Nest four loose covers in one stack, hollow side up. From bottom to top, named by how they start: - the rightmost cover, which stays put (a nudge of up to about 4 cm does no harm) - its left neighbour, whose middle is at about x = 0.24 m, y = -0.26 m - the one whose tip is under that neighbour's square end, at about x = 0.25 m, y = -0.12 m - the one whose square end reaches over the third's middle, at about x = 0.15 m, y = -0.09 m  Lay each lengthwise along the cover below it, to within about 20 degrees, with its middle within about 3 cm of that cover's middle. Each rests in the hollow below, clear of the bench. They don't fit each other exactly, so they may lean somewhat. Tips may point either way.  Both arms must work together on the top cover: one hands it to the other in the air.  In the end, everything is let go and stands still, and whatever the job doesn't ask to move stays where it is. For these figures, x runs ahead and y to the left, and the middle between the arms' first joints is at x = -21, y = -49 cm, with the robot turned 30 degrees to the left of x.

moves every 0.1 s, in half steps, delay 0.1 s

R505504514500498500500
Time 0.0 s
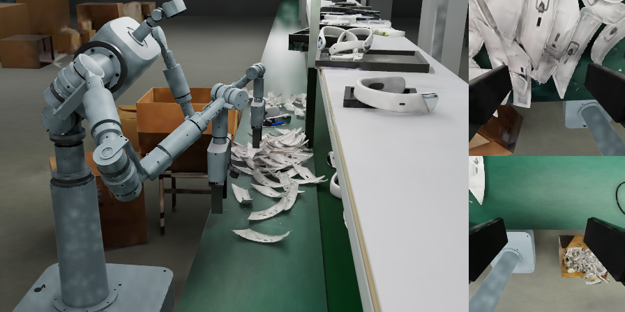C521 R489670593498600501490501400088e438628535 L522693796499600501487501401087e459672808

R514506523500496498500
R527512556500490498500
R538520581500484496500
R543524598502480496495
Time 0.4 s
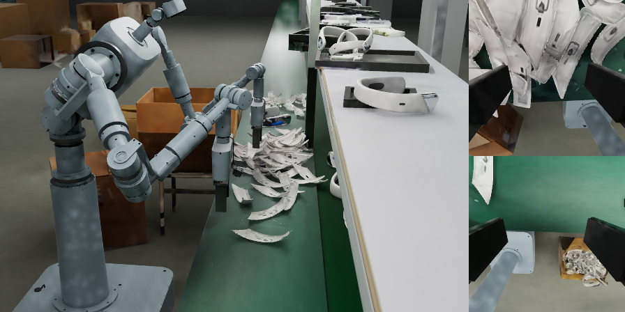C521 R492672602499600501496501400088e444631541 L522693796499600501487501401087e459672808

R546526606502480496495
R546524608502480496500
R544524606500480496500
R544526608500480496494
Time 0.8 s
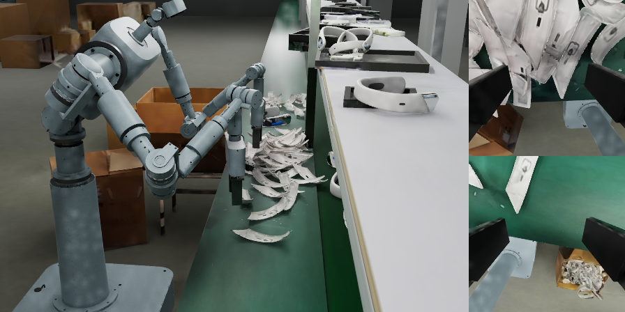C521 R502678626502600502512502401084e457637559 L522693796499600501487501401087e459672808

R546526608502480496494e548502582
R546526608502480496500e546498584
R544524608500480496500
R544526606500480496495
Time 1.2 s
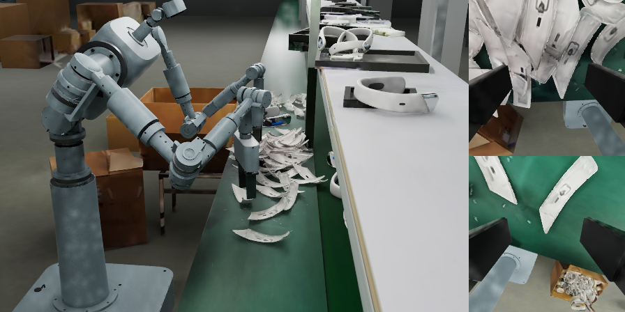C521 R511684649505600503527502404079e467638577 L522693796499600501487501401087e459672808

R546526608500480496495
R546526608500480496495
R544526608502480498500
R538528587502482498500
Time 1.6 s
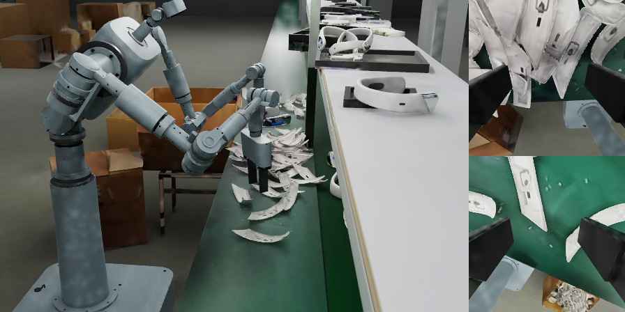C521 R521690674507600504542501409073e474637597 L522693796499600501487501401087e459672808

R533530571500486498500
R523538548500488498500
R517544529500490498500
R511536511
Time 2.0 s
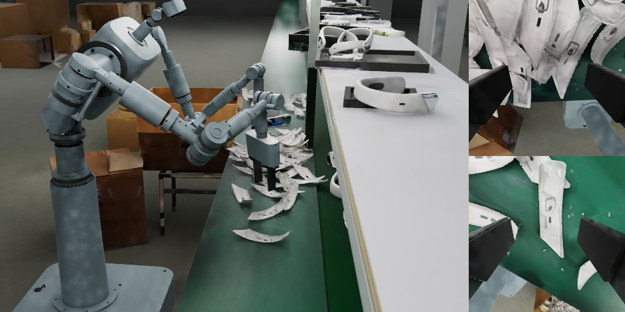C521 R527697689509599506553501415072e476636610 L522693796499600501487501401087e459672808

R506528499498498500500
R504516498
R504506496
R505500493
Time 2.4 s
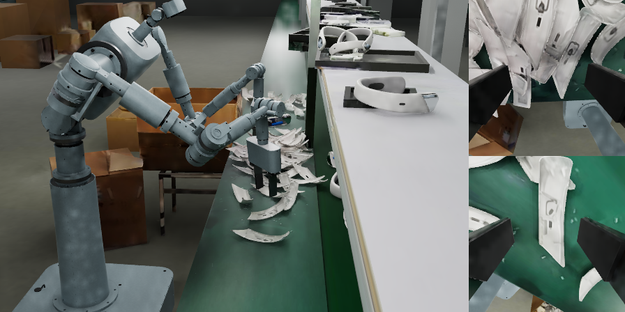C521 R527702689509599505554500416072e475637612 L522693796499600501487501401087e459672808

R505500493
R503500494
R504500496
R504500498
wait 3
R502512498
R504524496
R507550491
R511570489
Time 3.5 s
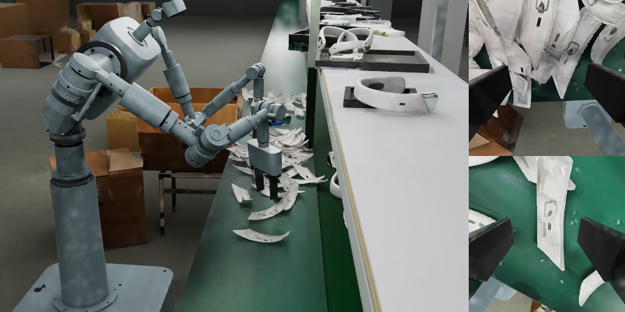C521 R529706689509599506554500416072e474638612 L522693796499600501487501401087e459672808

R505566493
R502558500
R502542502
R500528500
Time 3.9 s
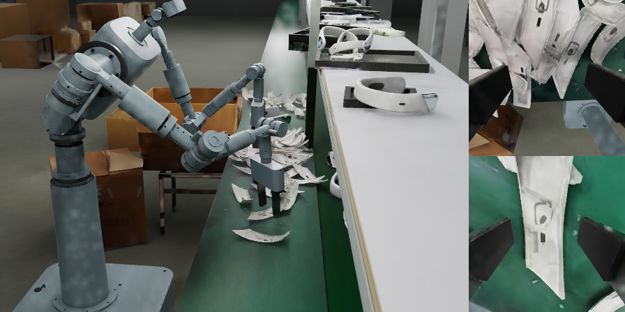C521 R530719687509599505554500416072e472642612 L522693796499600501487501401087e459672808

R502520500
R502516502
R500510502
hold
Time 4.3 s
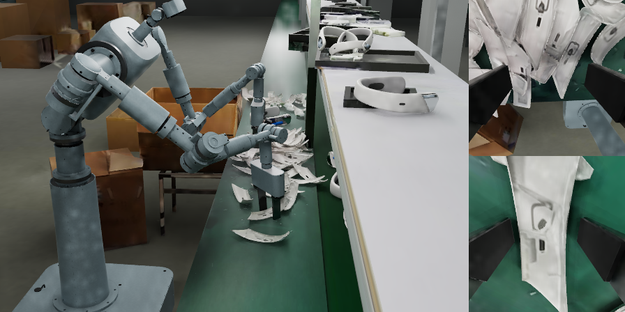C521 R531723688509599505554500416072e471643614 L522693796499600501487501401087e459672808

hold
hold
hold
R500500498500502500460
R500500500500502500460
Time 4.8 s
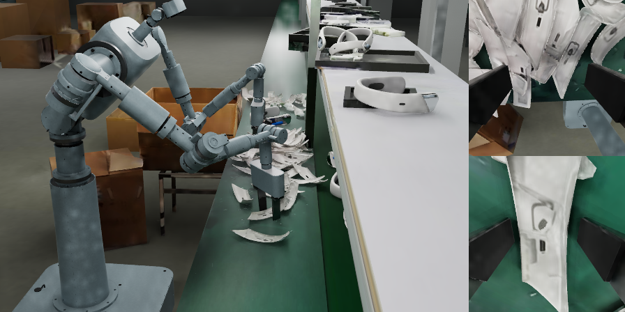C521 R531723688509599505554500416064e471643614 L522693796499600501487501401087e459672808

R500500500500500500477
R500500498500500500490
R500500500500500500490
R500500500500500500490
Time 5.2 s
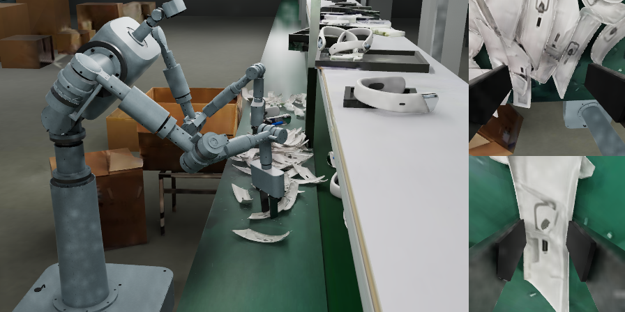C521 R531724688509599505554499416043e471643614 L522693796499600501487501401087e459672807

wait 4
R500486500502502500490 L503500486500504500500
R500472500502504500490 L506500473500508500500
R501454494500508500490 L513500445498518498500
R503440488502512500490 L518500418498526496500
R504454482504522500490 L519500400498530496494
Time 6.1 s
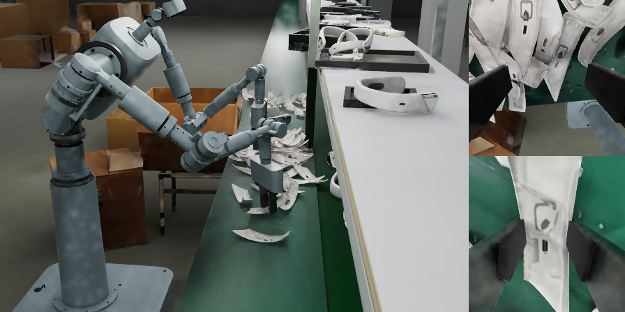C521 R530717687509599505550500413043e471642612 L524693787500600500478500402087e461671804

R504472476504532502490 L522502389498534498494
R503478464506542501490 L523500387498536498494
R504480453508548501490 L523498387498536496495
R503482447506548501490 L522500389498534496494
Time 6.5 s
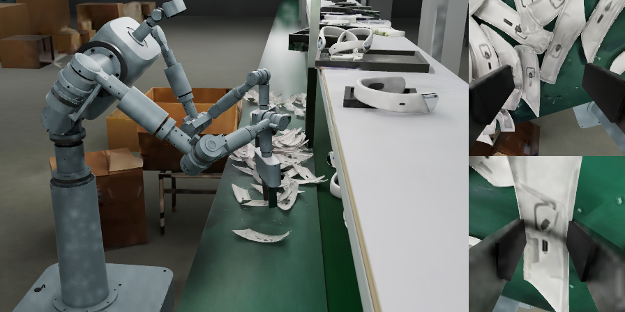C521 R531710681510599507524505403043e471642606 L528694764502600498454499411080e466668796

R503482447506548501490 L520500392500534496495
R505482447508548501490 L520500394500534496495
R505482447508548503490 L520500398498532498500
R502488454506544503490 L518510416498528498495
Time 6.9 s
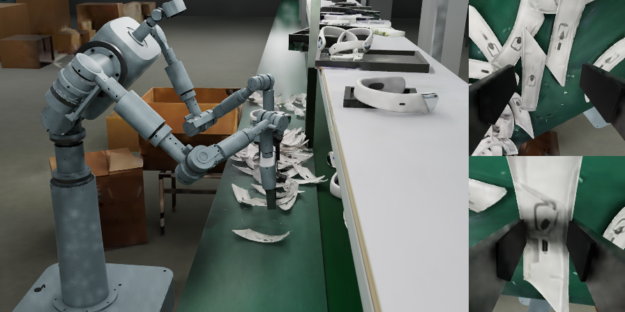C521 R531706670511599509487510401043e468646597 L533694741504600496433500426074e471663787

R500494460504538502490 L514520434498526496500
R497504464504526500490 L508534459500518498500
R494510462504518500490 L507546473500510500500e491504489
R493514471502512502490 L503538488e489508491
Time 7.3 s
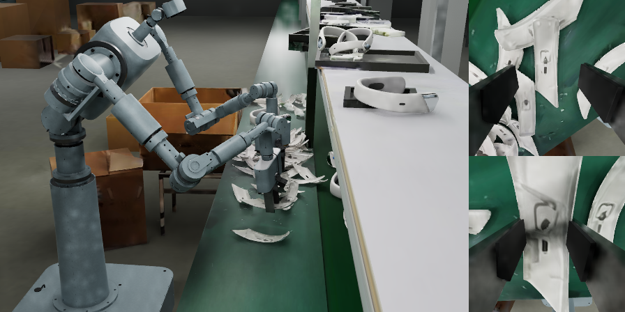C521 R531705661512599509463513408043e465649592 L536700728505600494421500438071e474661783

R494514480 L498526496500504500500
R497508490 L500512498
hold
hold
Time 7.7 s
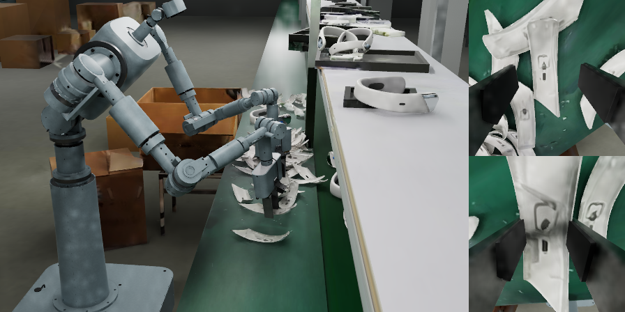C521 R530707657512599509459513410043e462650588 L537704727505600493420500440071e472662782

hold
R493504487 L498510504
R487508473 L497522508
R475518446 L495544515500498500493
R465524427 L496562518500498500493
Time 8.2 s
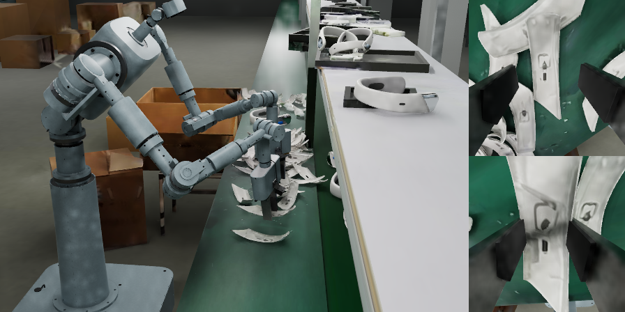C521 R528708653512599510459514410043e460651585 L536708728505600493420500440069e471663783

R470532435 L495560513
R477536450 L498550504
R487534471 L498536500
R495530488 L498526500
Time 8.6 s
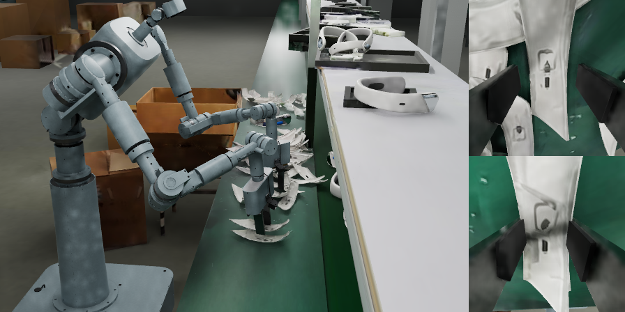C521 R523715641512599510459514410043e452654574 L536719730505600493421500439066e467666786

R498522496 L500520500
R498516498 L500516500
R498510500 L500508500
hold
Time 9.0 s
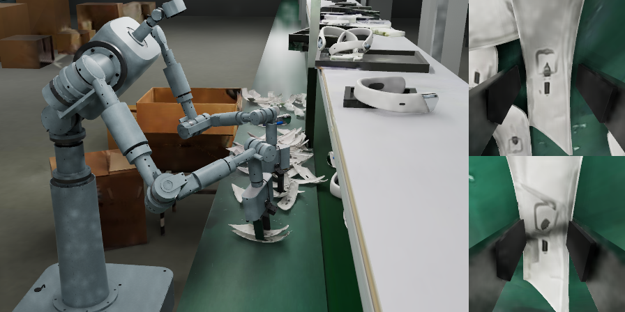C521 R522718641512599510459514410043e451655573 L536723730505600493421500439066e466667787

hold
hold
R502500500502500500529 L500500500500500500468
R500500500502500500529 L500500500500500500468
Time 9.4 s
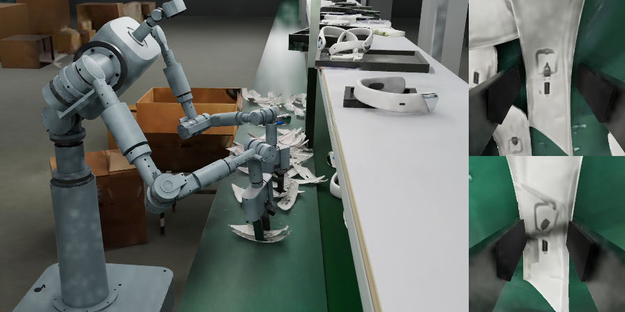C521 R522719641512599510459514410049e450655573 L536723730505600493421500439057e466667787

R500500498500500500516 L500500498500500500484
L500500500500500500491
L500500500500500500491
L500500500500500500491
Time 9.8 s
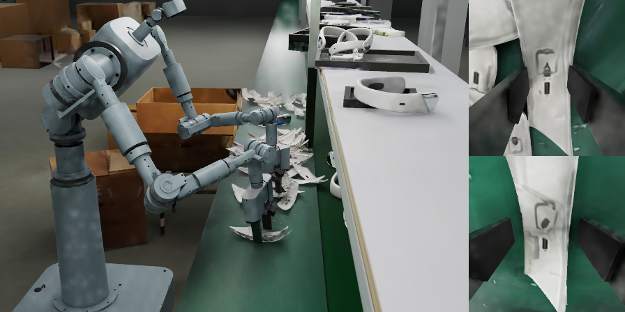C521 R522719641512599510459514410072e450655573 L536723730505600493421500439043e466667787

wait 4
R500486500500498498500 L498486502
R500472500500494498500 L498474502
R503452508500486496500 L492452505500496500490
R505438514500482496500 L487434509500494500490
R513452527499474494500 L481448508500486500490
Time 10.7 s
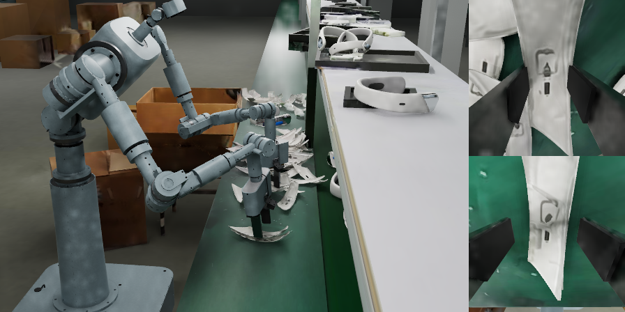C521 R522712642513599511466515407072e452653573 L534716731505600494421500438043e466667786

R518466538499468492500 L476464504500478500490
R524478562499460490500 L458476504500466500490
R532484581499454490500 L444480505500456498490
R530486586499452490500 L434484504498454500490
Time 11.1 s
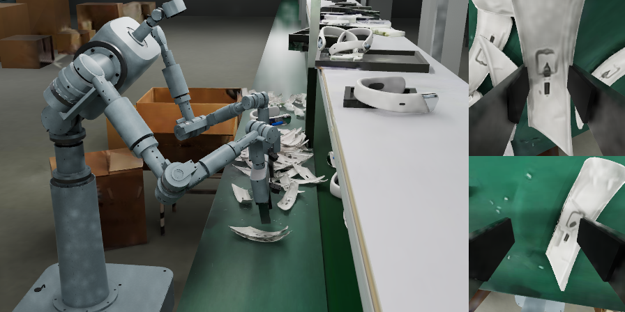C521 R527705652516598514494515401072e458649577 L527708733507600496437501422043e462669783

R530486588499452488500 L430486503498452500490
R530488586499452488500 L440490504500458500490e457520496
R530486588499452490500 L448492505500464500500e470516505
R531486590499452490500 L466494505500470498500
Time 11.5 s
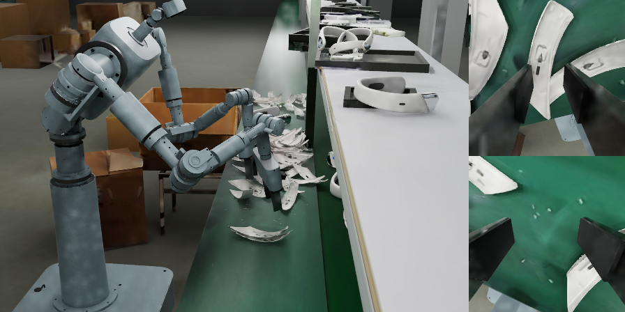C521 R534703670518596520532513406072e466645587 L514705734508600498467500406035e452674780

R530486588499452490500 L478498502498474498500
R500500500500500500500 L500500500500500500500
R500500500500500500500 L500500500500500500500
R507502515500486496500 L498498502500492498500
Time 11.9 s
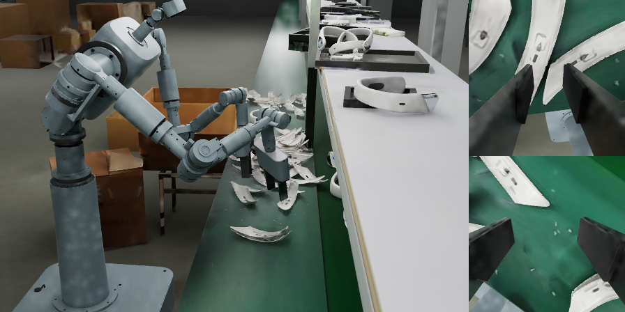C521 R537701680517596523550511414072e470642595 L511704734509600498478500402034e448676779

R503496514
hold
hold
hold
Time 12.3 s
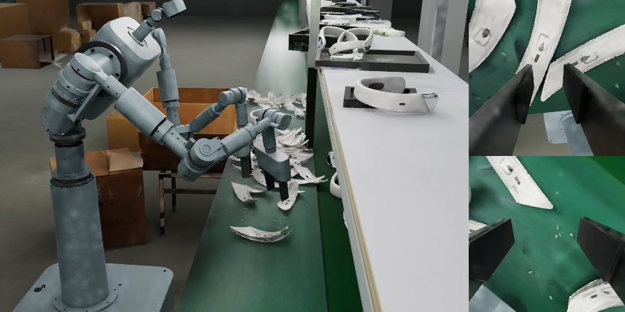C521 R537701683517596524554511416072e471642596 L511704735509600499480500402034e448676779

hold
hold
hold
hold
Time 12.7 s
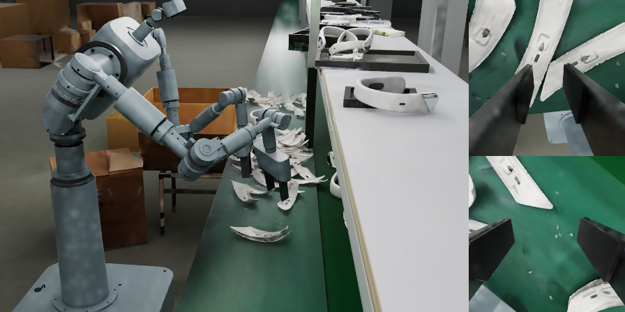C521 R537701683517596524554511416072e471642596 L511704735509600499480500402034e448676779

L508500499500506500504
L516500496500514502500
L535500493500530502516
L551500491500542502514e568474542
L550504495500542500516e566474544
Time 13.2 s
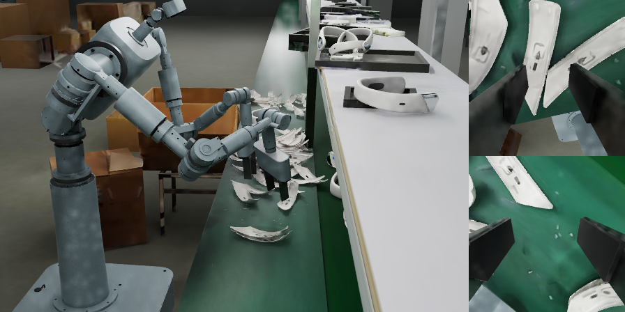C521 R537701683517596524554511416072e471642596 L515704733507600496463499407050e453674781

L544508498502540500512
L532524497502528502506
L528534495500516500500
L514532499500508500500
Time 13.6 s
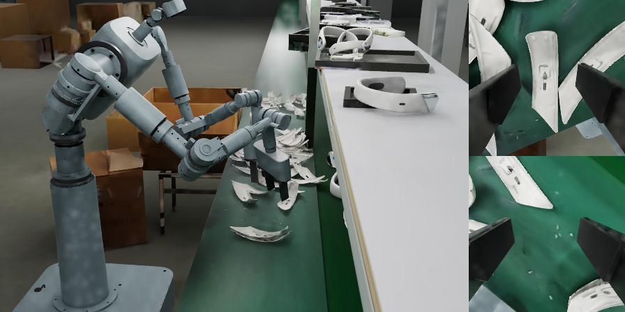C521 R537701683517596524554511416072e471642596 L524708731506600495441499419065e463670787

L504524502
L500514500
L498504500
hold
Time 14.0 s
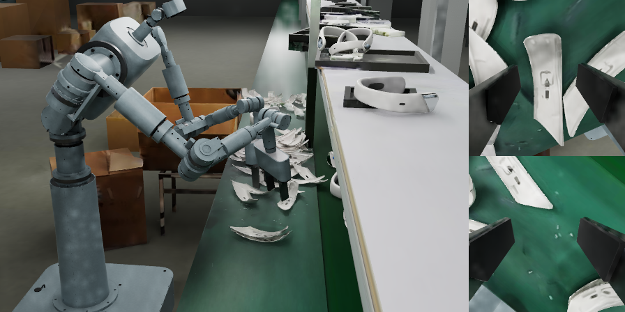C521 R537701683517596524554511416072e471642596 L525712731506600495439499421066e463670789

hold
L502512502
L502522502
L500532502
L500538502
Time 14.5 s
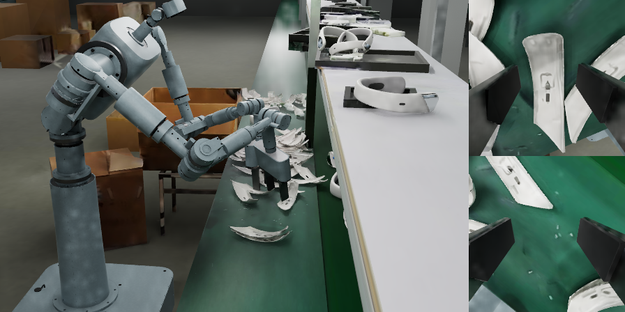C521 R537701683517596524554511416072e471642596 L525715731506600495439499421066e462670789

L500532502
L500526500
L500520500
L500516500
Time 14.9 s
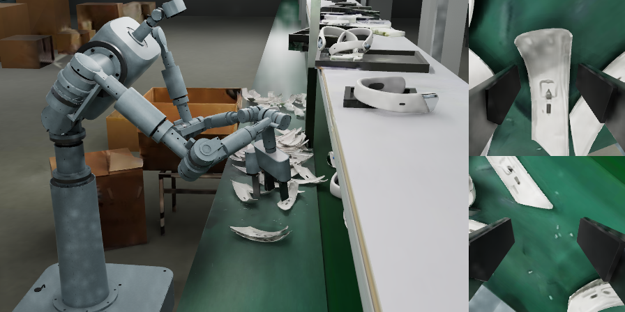C521 R537701683517596524554511416072e471642596 L526722731506600495439499421066e460671790

L500508500
Le493502493
Le493502493
hold
